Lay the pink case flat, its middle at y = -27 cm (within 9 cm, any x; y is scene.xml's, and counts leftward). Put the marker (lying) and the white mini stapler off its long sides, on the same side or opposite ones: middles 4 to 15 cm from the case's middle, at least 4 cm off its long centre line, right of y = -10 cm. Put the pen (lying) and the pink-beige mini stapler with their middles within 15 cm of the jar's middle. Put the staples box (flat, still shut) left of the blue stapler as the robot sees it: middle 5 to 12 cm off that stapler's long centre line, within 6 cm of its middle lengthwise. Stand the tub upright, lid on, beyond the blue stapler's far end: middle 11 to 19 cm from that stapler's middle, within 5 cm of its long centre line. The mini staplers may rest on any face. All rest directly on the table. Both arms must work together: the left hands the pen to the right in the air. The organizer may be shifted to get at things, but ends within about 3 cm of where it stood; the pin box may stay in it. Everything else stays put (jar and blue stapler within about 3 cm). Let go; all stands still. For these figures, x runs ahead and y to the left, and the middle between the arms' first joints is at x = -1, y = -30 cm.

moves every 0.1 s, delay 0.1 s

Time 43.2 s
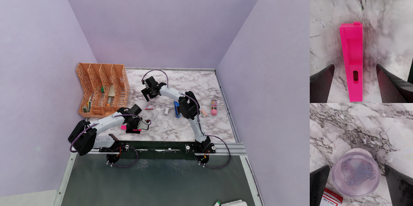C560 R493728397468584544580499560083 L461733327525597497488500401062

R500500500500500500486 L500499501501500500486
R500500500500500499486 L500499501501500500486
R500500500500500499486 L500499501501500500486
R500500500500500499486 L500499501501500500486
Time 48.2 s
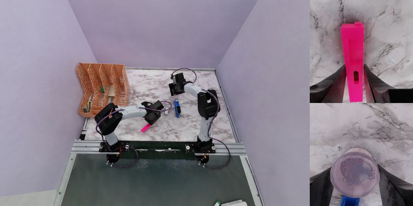C560 R545728407485584552596500527060 L494733338520597515571497429025

R507504496 L502502505503499501490
R507504496 L502502505503499501490
R507504496 L502502505503499501490
R507504496 L501502505503499501490
R507504496 L501502505503499501490
R507504496 L501502504503499501490
R507504495 L501502504
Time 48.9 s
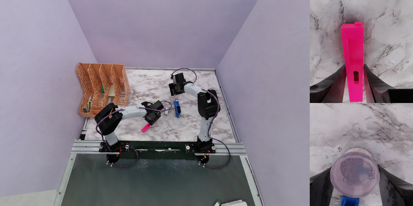C560 R545728407485584553596500528060 L495733338520597516571497429025

R506504495 L501502504
R506504495 L501502504
R506504495 L501502504
R505504495 L501502504
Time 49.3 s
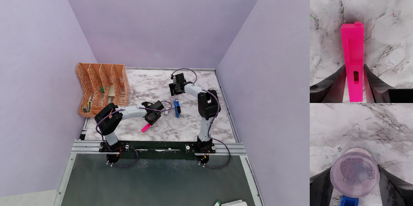C560 R545728407484583553596500528060 L495733338520597516571498429025

R505504495 L501502504
R505504495 L501502504
R505504494 L501501504
R505504495498500499522 L501501504501500500518
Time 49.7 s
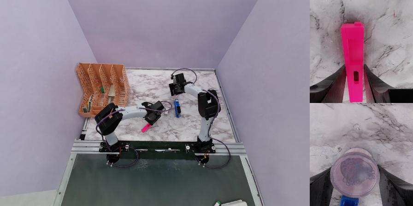C560 R545728407484583554596500529060 L495733338519597517571498430025

R505504495498500499522 L501501504501500500518
R505503495498500499518 L501501502500500500515
R500497500 L499499499
R496495503 L499499498
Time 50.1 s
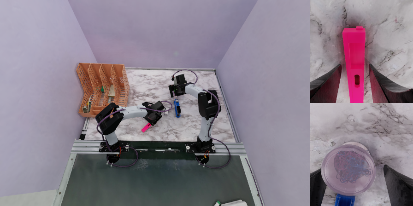C560 R547731405486585551596500528080 L495734340519596519571500430041

R496494503 L499499498
R496494503 L499498498
R496494503 L499499498
R496494503 L499499498
R496494503 L499490497
R496494503 L499481497
R496494503 L497467497
R496494503 L495452497
R496494503 L495446497499499499500
R497494504 L484444497501496499496
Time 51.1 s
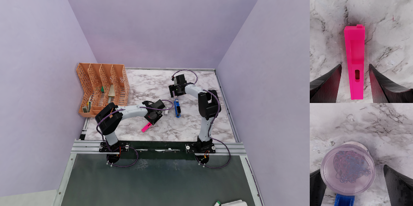C560 R548731405486585551596499528080 L496729340519596519571500430041

R498494504 L472447496501492499500
R499494504 L469457495500491500500
R499488504 L462462499501487499492
R499481503 L458465502502484499493
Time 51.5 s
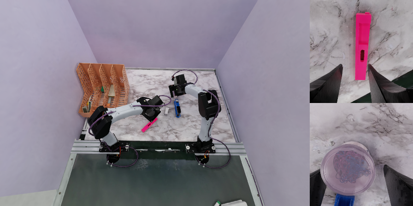C560 R548731405486585551596499528080 L492717341520595523575501434037

R499477503 L457468502502484498495
R499462503 L453471500502483499492
R499450502503500501500 L450475497501483499493
R499442501504500501500 L451479496500483500494
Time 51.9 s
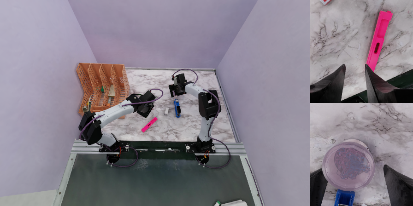C560 R548727405486586549596499528080 L481707345520592533586501448024

R497441496503502501500 L450478496500482500492
R497447490501503500500 L450477496501482499493
R497457485498504500500 L453479495500484499495
R492470474495509500500 L452480496501484499493
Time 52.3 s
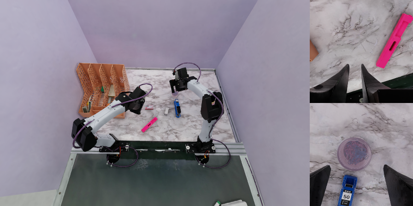C560 R547713405485584552596499528080 L470701348516590540593500463017

R488479465493513500500 L453481496500485500493
R487485462492516500500 L456483496500486500495
R485487461492518501493 L456485500499489500500
R487490460492520501493 L456486505499492500500
